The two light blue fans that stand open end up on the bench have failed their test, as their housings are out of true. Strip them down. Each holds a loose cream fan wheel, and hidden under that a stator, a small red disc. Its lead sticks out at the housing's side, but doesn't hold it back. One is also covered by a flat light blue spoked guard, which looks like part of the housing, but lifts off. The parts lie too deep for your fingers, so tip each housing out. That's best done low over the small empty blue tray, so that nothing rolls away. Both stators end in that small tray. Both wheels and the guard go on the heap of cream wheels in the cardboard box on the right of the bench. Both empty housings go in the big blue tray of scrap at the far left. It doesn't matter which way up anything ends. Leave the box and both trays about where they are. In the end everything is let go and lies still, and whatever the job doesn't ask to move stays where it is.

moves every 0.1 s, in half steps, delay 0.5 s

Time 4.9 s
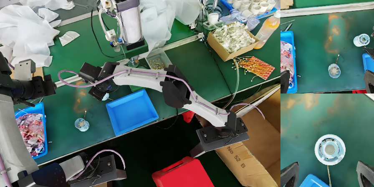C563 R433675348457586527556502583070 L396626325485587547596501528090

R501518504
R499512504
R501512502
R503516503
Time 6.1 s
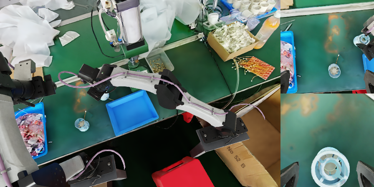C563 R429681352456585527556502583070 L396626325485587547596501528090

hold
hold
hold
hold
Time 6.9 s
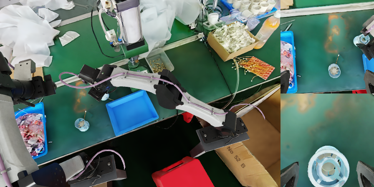C563 R429683352457586527556502583070 L396626325485587547596501528090

R498496499499500502495
R498496499501500502492
R498492501501500502492
R495488503501500502492
R493478504503500505492
R493480504503500505492
R498494501501500502492
R500496500500500500492
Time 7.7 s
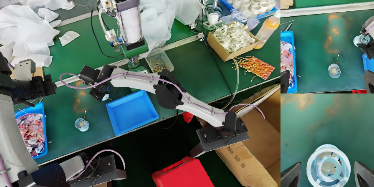C563 R430685352458587526556502583063 L396626325485587547596501528090

R500496500500500500495
R500496500500500500495
R500484500500500500506
R501474498
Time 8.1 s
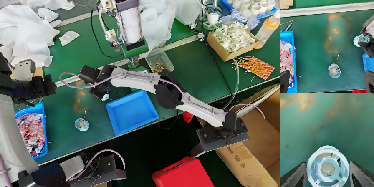C563 R429684352457586527556502583051 L396626325485587547596501528090

R501468498
R507480496
R512508495498500493500
R514532494495500488500
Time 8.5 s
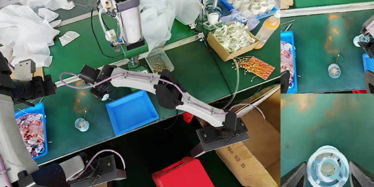C563 R429683352457586527556502583050 L396626325485587547596501528090

R514540494495500488500
R507524496498500493500
R505522497
R505522497
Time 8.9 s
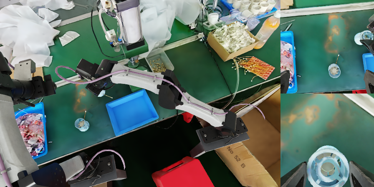C563 R428674353453583528556503583050 L396626325485587547596501528090

R502516499
R501512498
R501508498
R500508500
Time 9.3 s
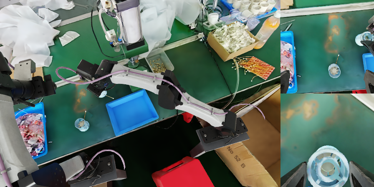C563 R429675352455585527556503583051 L396626325485587547596501528090

R500508500
hold
hold
R498504499
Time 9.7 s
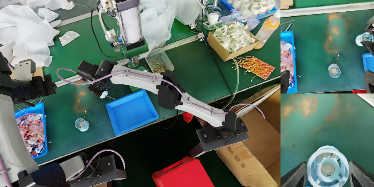C563 R430677352456586527556502583051 L396626325485587547596501528090

R498506499
R498512501
R498514501
R496514501
R496514501
R495508503
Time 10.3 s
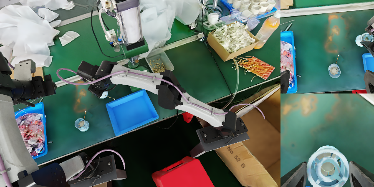C563 R430677352457586527556502583051 L396626325485587547596501528090

R493496504
R493490504502500507500
R491490503502500507500
R491490503503500505514
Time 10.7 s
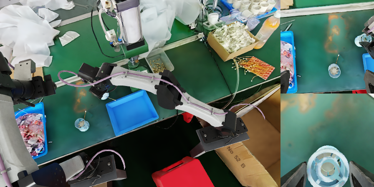C563 R430682352458587526556502583051 L396626325485587547596501528090

R491490502503500505510
R493490502501500504506
R495492503
R500496500
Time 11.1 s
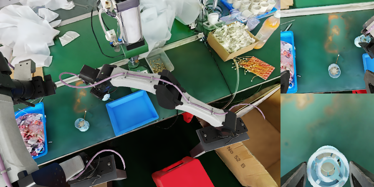C563 R430684352459587526556501583051 L396626325485587547596501528090

R500496500
R500496500
R500496500
R500496500
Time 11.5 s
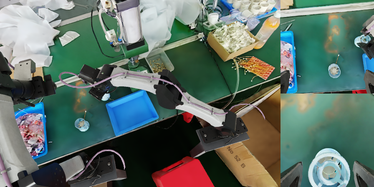C563 R429683352457586527556502583061 L396626325485587547596501528090

R500496500
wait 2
R502502499
R504504499
R502504499
R502504499
R502504499
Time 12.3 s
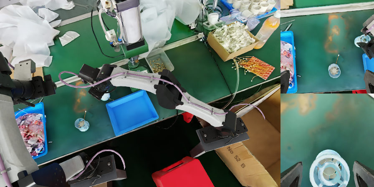C563 R429682352456586527556502583061 L396626325485587547596501528090

R502504501
R502504501
hold
R504504499
R506506500
R506504500
R501484502503500505500
R493468504505500510500
R490458505505500512500
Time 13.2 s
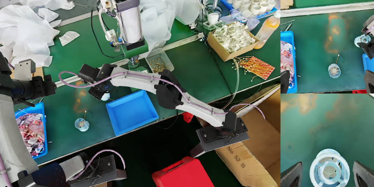C563 R429682352457586527556502583061 L396626325485587547596501528090

R486444506506500514500
R485436508506500514500
R488438507506500514500
R490444505505500512500
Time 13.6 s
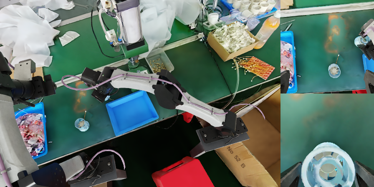C563 R432690351462589525556501583061 L396626325485587547596501528090

R493460504503500509500
R495486503
R499508502
R504518501
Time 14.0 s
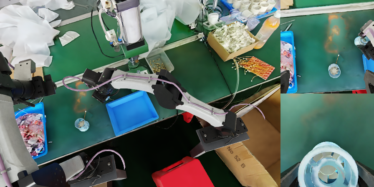C563 R432691351462589525556501583061 L396626325485587547596501528090

R504518501
R504516501
R504516501
R504516501
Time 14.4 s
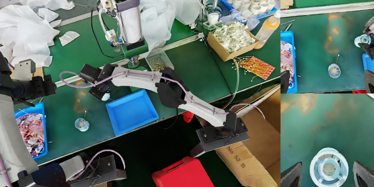C563 R430681352455585527556503583061 L396626325485587547596501528090

R504516501
R504516499
R502516499
R502514499
R502514499
R502510499
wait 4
R498494499
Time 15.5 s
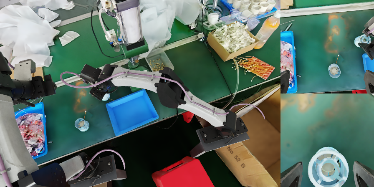C563 R430683352457586527555502583061 L396626325485587547596501528090

R498494501
R496494501
R498496501
hold
R502506499
R502506499
R502504499
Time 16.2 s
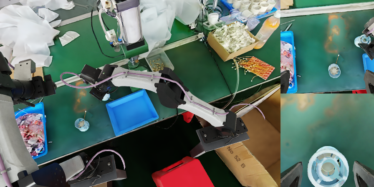C563 R430683352457586527555502583061 L396626325485587547596501528090

R502506499
R502506499
R502504501
R501504498
R501504498
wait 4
R500502500
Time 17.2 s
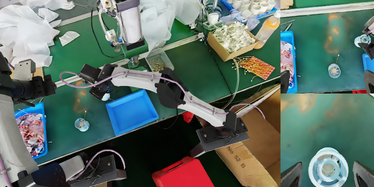C563 R430682352456586527555502583061 L396626325485587547596501528090

hold
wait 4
R498498501
R496496501
R496494501
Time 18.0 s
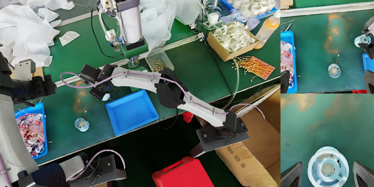C563 R430683352457586526555502583061 L396626325485587547596501528090

R498494501
R498494501
R498494501
R498496501
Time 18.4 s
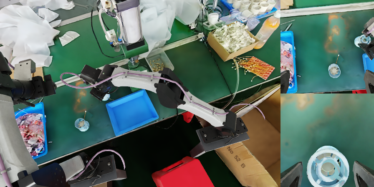C563 R431684352458587526556502583061 L396626325485587547596501528090

R498496499
R498496499
R498496499
R498494499
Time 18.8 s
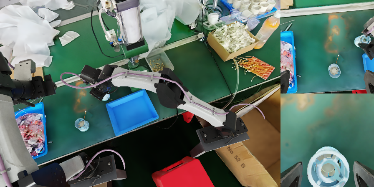C563 R430684352457586526555502583061 L396626325485587547596501528090

R498494499
R498494499
hold
hold
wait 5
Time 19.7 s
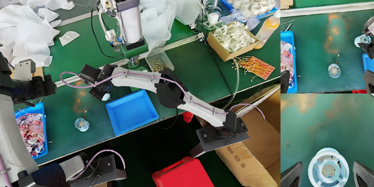C563 R430683352456586527555502583061 L396626325485587547596501528090

hold
hold
hold
hold
R500502500
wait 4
R502504501
R504504499501500498500
R504504499
R504504499
R504504501
R504504499
R504502501
R504502499
hold
R500494500
R495486503
R495484503
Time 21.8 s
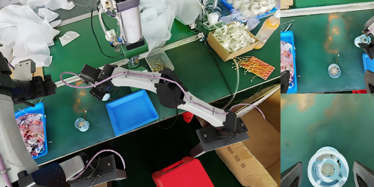C563 R430683352457586527556502583061 L396626325485587547596501528090

R496484501
R496484501
R496486501
R495486503
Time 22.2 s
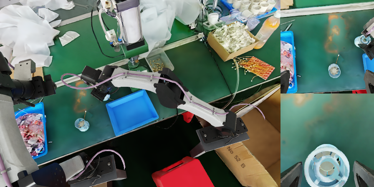C563 R431685352459587526556501583061 L396626325485587547596501528090

R493486502
R493486502
R498496499
R504508499
R507514498497500495500
R507514498497500495500
R505516497
R505516497
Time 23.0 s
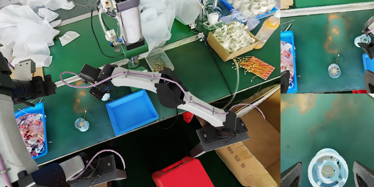C563 R430682352456585527556502583061 L396626325485587547596501528090

R503514497
R502514499
R502514499
R501512498
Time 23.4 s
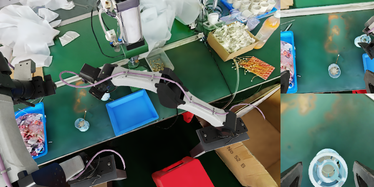C563 R430681352456585527556502583061 L396626325485587547596501528090

R501512498
R501512498
R501510498
R501506498
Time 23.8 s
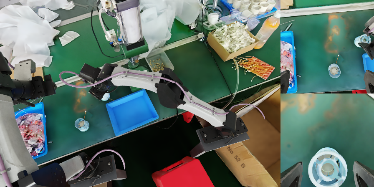C563 R430682352457586527556502583061 L396626325485587547596501528090

R500504500
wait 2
R500502500500500500495
R501502498500500500495
R500502500500500500492
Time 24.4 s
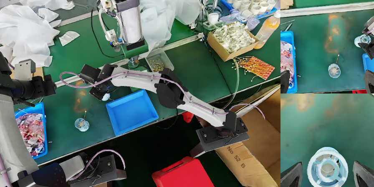C563 R430683352457586527556502583061 L396626325485587547596501528090

R500502500500500500492
R500502500500500500492
R500502500500500500492
R500502500500500500492
R502504499499500498492
R504504499499500498492
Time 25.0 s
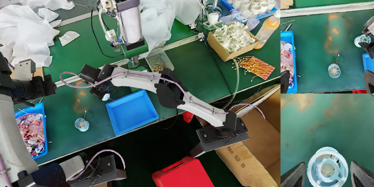C563 R430683352457586527556502583053 L396626325485587547596501528090

R504504499501502498492
R506504500501502496492
R508504502501502496492
R507504504499502496492
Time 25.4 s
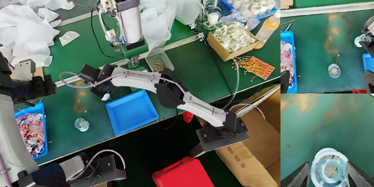C563 R430683352456586527555502583042 L396626325485587547596501528090

R509506505499502496492
R509506505499502496492
R507506506501502498492
R507508506501502498492
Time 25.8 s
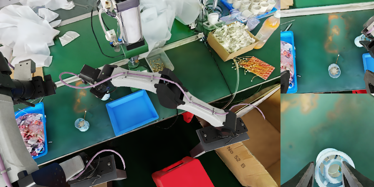C563 R429682351456586526555503584031 L396626325485587547596501528090

R507508506501502496492
R509508505499502496493
R509508505499502496494
R509510505499502496495
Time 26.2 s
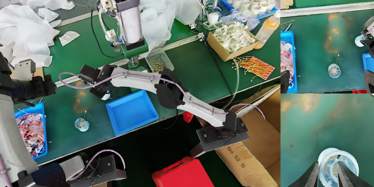C563 R429682351456586526555503584020 L396626325485587547596501528090

R510510503499502496495
R510510503499502496495
R512512503499502496495
R514514502500502494500
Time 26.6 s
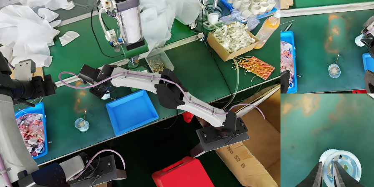C563 R428681351455585526555503584011 L396626325485587547596501528090

R512510501
hold
hold
R501488498500500500506
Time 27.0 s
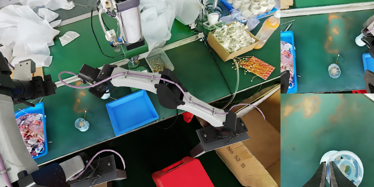C563 R428681351454585527555503584002 L396626325485587547596501528090

R503478497
R503466497
R499458496
R490458493500498506500
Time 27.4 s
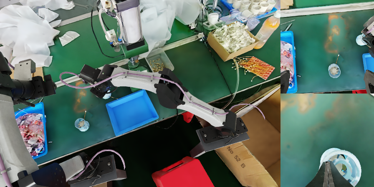C563 R430683352456586527556502583000 L396626325485587547596501528090

R478458491501496511500
R470458489502494515500
R465458490501494517500
R464458489501494519500
R464458489501494519500
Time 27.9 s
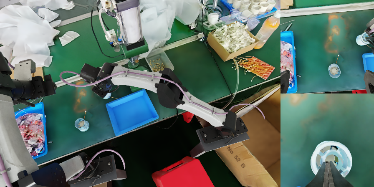C563 R434683353463589527557499582000 L396626325485587547596501528090

R465460490501494519500
R467466490501494517500
R473472492502496513500
R483474495501498511500
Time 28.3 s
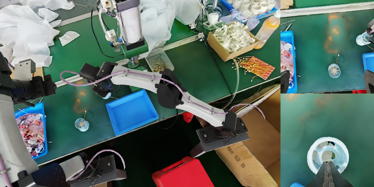C563 R435683353465590527558498582000 L396626325485587547596501528090

R488478497502498507500
R495486496
R499488496
R499490496
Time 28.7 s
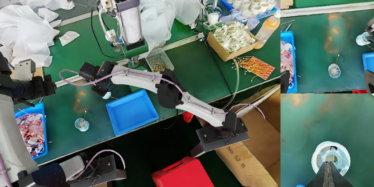C563 R433681353461588527557500582000 L396626325485587547596501528090

R499490498
R501490498
R502490501
R501490502
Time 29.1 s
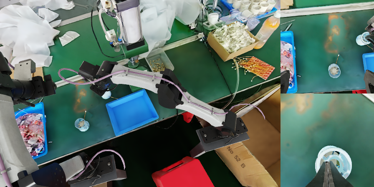C563 R431679353459587527557502582000 L396626325485587547596501528090

R501492502
R502492501
R504496501
R504498501
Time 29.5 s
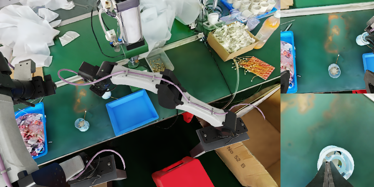C563 R431679352458587527556502583000 L396626325485587547596501528090

R504498501
R504500501
R504500501
hold
hold
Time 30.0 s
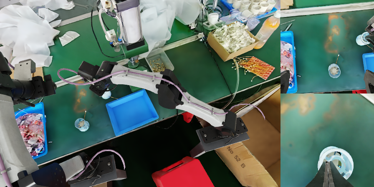C563 R430678352458586527556502583000 L396626325485587547596501528090

hold
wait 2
R502502501500500500540
R502502501500500500540
R499500502500500500540
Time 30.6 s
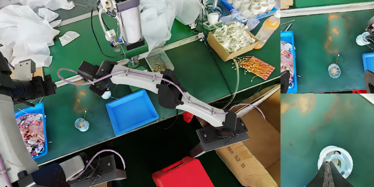C563 R431678352458587527556502583000 L396626325485587547596501528090

R495498503499500502524
R495498503499500502515
R498508501
R501518498
R501518498
R501522498
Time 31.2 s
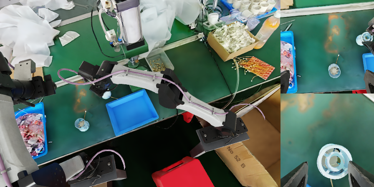C563 R431677352458587527556501583054 L396626325485587547596501528090

R504526501
R503528503
R506534508
R507540511499500498500
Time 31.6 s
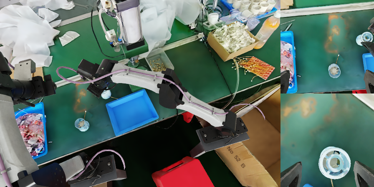C563 R430675352456586528556502583063 L396626325485587547596501528090

R509542513
R504520516
R494490515501500511500
R495494509500500508500
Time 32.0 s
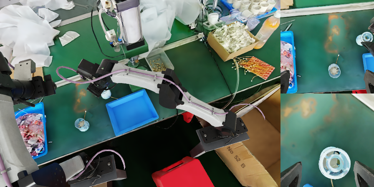C563 R430675352456586527556502583063 L396626325485587547596501528090

R496496505498500506500
R498498501
hold
hold
